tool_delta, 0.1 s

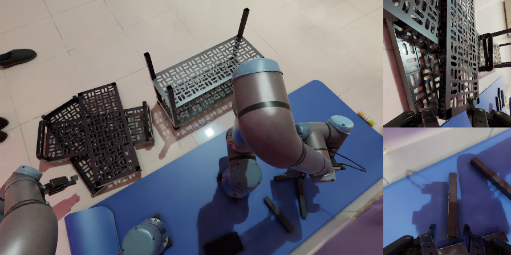R 534 912 146, -1 88 -48, -100 1 6, 45. L -515 879 126, 68 59 44, 56 -80 22, 48. Camera 1003, 0 92 40, 100 0 0

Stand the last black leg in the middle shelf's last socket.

R512507506498503500501 L500500500500500500501
